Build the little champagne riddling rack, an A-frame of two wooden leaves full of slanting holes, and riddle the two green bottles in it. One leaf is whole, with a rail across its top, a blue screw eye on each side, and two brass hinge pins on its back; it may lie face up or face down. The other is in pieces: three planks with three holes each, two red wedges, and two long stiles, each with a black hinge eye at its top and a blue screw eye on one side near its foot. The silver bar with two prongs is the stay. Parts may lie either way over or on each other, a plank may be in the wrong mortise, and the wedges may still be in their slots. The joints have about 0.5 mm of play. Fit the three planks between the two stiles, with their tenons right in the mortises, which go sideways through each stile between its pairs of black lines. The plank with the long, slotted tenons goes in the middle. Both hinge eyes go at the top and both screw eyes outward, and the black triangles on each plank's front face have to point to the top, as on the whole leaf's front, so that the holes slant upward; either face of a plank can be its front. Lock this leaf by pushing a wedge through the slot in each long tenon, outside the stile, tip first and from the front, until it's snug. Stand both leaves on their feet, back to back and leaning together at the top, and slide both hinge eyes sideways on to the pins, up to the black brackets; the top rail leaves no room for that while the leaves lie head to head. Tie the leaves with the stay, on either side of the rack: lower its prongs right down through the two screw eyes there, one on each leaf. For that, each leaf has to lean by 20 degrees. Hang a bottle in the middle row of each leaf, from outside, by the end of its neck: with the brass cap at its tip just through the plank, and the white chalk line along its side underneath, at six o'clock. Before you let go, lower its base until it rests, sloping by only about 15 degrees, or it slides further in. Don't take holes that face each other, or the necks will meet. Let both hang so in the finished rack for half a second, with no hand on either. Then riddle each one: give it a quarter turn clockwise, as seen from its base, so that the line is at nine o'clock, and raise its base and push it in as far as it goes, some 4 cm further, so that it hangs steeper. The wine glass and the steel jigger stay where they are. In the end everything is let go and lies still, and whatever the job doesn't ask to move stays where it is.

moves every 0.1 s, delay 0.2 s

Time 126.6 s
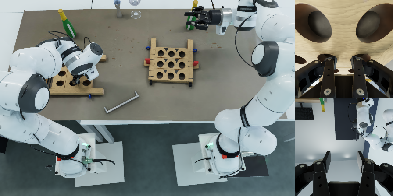C567 R543721449401492490510500401054e616668353 L386787399442581497501497400033e394653315

L512397508509495495490
L515391509511493493490
L517390509512492492490
L522404512513487489490
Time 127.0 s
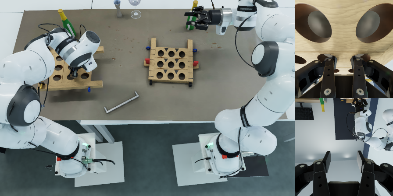C567 R543721449401493490510500401054e616668353 L389764401445583496507500400033e390652305

L526419515514483487490
L533443520516476483490
L538461525518470481490
L541475528517465479490
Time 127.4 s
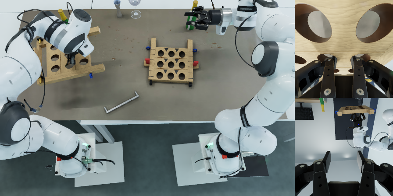C567 R543721449401493490510500401054e616668353 L397742403458591497523508403033e386652296

L542483533517462477490
L542486538515459476490
L541487541513458475490
L541487542509457474490
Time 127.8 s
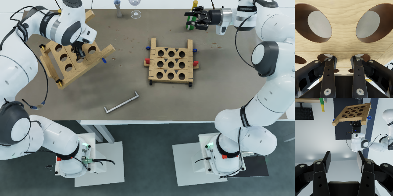C567 R543721449401493490510500401054e616668353 L411739408482598498558510419033e386652296

L542486542507457474490
L542485542504457474490
L543485542501457474490
L543484541498457473490
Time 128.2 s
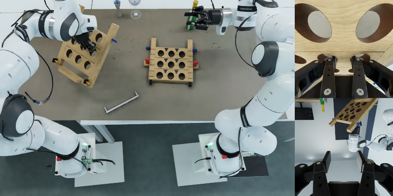C567 R543721449401493490510500401054e616668353 L425740416509600500586492450033e388652301

L543484541495458473490
L542484541492458473490
L542483542490459472490
L543483542486460472490
